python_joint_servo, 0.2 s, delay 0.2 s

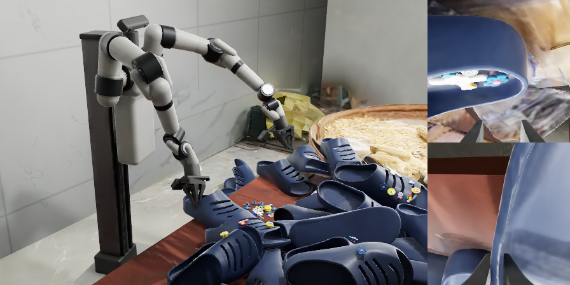R joints -85 28 -131 -106 -32 38 -53, 338 -229 61, 34 -49 -80, 51 81 -28, 7. L joints -70 40 -90 -57 -30 -18 -27, 532 323 101, 37 4 -93, -64 73 -23, 22. Camera 934 -1642 844, -33 88 -34, 94 35 0
right.servo_j([-1.489, 0.497, -2.284, -1.843, -0.565, 0.662, -0.932])
right.gripper.move(0.007)
left.servo_j([-1.213, 0.700, -1.579, -1.002, -0.530, -0.312, -0.471])
left.gripper.move(0.022)

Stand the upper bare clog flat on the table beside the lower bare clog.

right.servo_j([-1.417, 0.558, -2.218, -1.836, -0.709, 0.660, -1.014])
right.gripper.move(0.030)
left.servo_j([-1.182, 0.710, -1.612, -1.004, -0.562, -0.240, -0.415])
left.gripper.move(0.026)
